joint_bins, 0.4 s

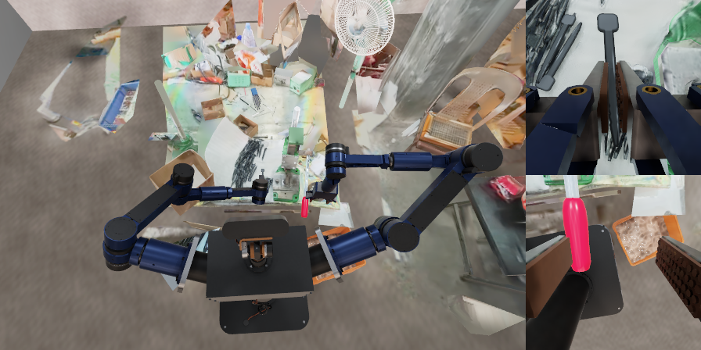R joints 25 25 -130 108 83 93, 233 -264 376, 11 -2 -99, -19 -98 0, 62. L joints -160 -109 44 -25 -59 81, 498 -32 79, 68 -8 -73, -9 -100 4, 5. Camera -186 -16 1457, 46 -1 -89, -5 -100 -1

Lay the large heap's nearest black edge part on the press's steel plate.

128 128 128 128 128 128 214 125 129 133 127 133 132 9
